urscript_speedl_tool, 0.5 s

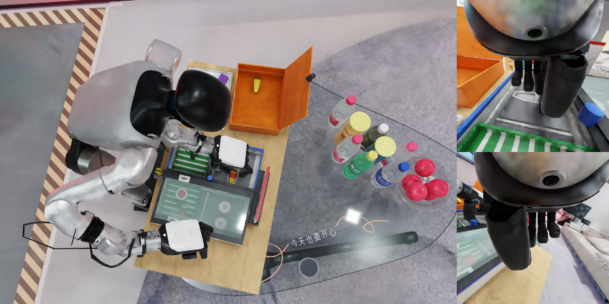R -83 1159 47, 17 97 -19, 92 -9 37, 34, tips 6 89 208, -10 172 200, -14 78 131, -32 79 122, -52 87 115. L 24 1257 282, -6 86 -51, -98 5 21, 33, tips -56 -93 195, -71 -173 185, -50 -79 119, -66 -79 108, -83 -83 96. Camera 1457, 0 96 27, 100 0 0

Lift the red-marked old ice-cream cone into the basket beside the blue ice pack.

speedl(in_tool([0.000, 0.000, 0.000, 0.00, 0.00, 0.00]), a=5) # right
rq_move(156) # right
set_thumb([0.000, 0.000, 0.000]) # right
set_index([0.000, 0.000, 0.000]) # right
set_middle([0.000, 0.000, 0.000]) # right
set_ring([0.000, 0.000, 0.000]) # right
set_little([0.000, 0.000, 0.000]) # right
speedl(in_tool([0.003, 0.002, -0.005, 0.00, 0.00, 0.00]), a=5) # left
rq_move(255) # left
set_thumb([-0.001, -0.003, 0.001]) # left
set_index([0.002, 0.018, 0.000]) # left
set_middle([0.000, 0.000, 0.000]) # left
set_ring([0.000, 0.000, 0.000]) # left
set_little([0.000, 0.000, 0.000]) # left
